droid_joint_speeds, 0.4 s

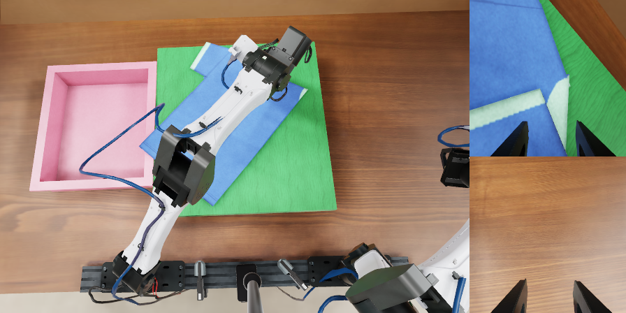R joints -55 68 60 -54 -28 -40, 224 -432 212, 63 -9 -77, -14 -99 0, 33. L joints -38 141 131 -52 -28 -81, 500 -52 125, 62 10 -78, 62 -67 41, 32. Camera 18 18 885, 31 0 -95, -3 -100 -1

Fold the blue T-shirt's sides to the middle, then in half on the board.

[0.00, 0.00, 0.00, 0.00, 0.00, 0.00, 0.65, 0.07, -0.14, 0.09, -0.20, 0.16, 0.48, 0.65]
